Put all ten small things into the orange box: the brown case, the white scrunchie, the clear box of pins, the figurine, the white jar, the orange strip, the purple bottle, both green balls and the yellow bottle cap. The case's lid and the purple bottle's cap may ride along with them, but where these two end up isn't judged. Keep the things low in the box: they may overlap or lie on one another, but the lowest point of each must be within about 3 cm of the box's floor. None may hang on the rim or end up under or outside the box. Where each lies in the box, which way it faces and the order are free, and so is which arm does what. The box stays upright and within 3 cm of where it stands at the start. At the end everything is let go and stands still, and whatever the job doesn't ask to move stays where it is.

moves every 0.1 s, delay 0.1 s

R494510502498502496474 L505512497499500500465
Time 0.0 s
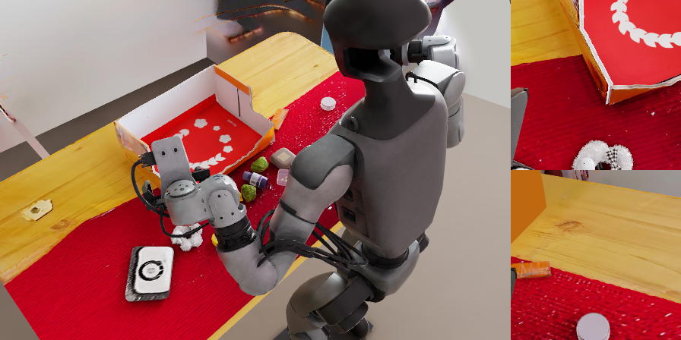C550 R567670480412530538542509590082e606677425 L469670387472558577594501533082e507670340

R488520505496503493474 L510523494497500499465
R484536505493506485485 L518539490491502498478
R483546504490508478500 L523546487486504498500
R484553501489509474500 L529550485483505497500e537499480
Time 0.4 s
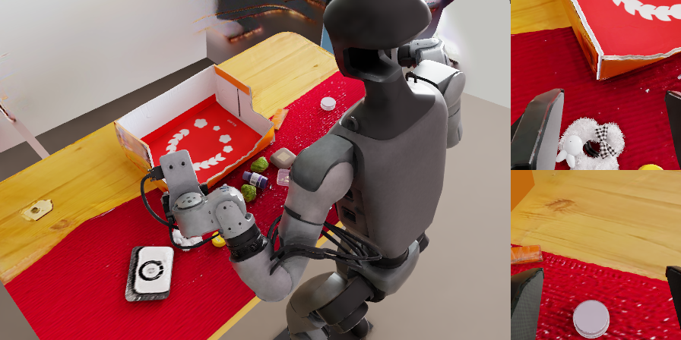C550 R563679481418542540547509588056e604677425 L473680384475563573594498533047e514673338

R485553500489509473500 L532548484482506497500e535493480
R485546497492507478500 L531537489487506498500
R486538495494506483500 L527528492492505499500
R492523496497503490500 L514513496496503501500
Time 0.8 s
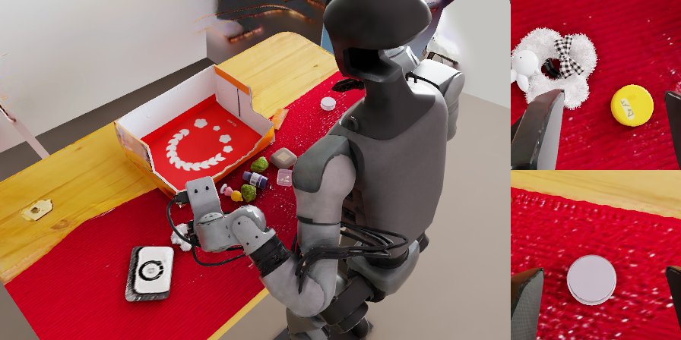C550 R557696481438567540557504582056e602677429 L484697378483578560596499529047e526672332

R497510498499502495500 L506504499498502502500
R500501501
R499498502
R499497502
